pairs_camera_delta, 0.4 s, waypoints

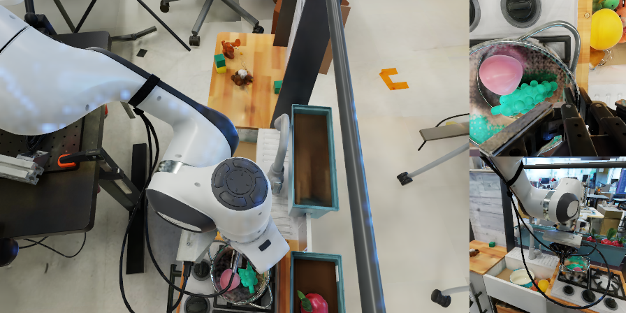R 17 193 679, 3 47 88, 11 -88 47, 7. Camera 779, -1 -46 -89

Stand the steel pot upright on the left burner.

position x=+8 y=+3 z=+4 rotation rx=+0.8 ry=+0.9 rz=-1.2 grip=-7
